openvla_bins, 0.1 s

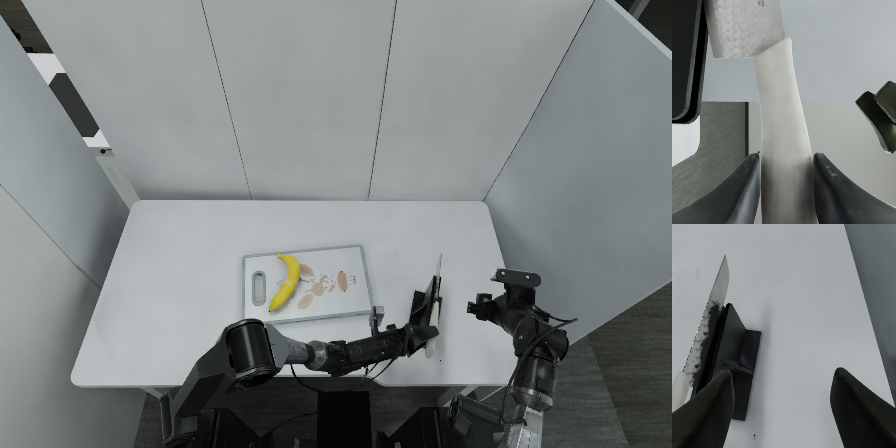R 336 164 840, 6 -8 99, 99 11 -5, 52. L 214 248 890, 96 -18 20, 6 -58 -81, 29. Camera 1050, 2 -57 -82

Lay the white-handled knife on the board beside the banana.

128 128 128 128 128 128 133 124 123 125 129 122 131 0
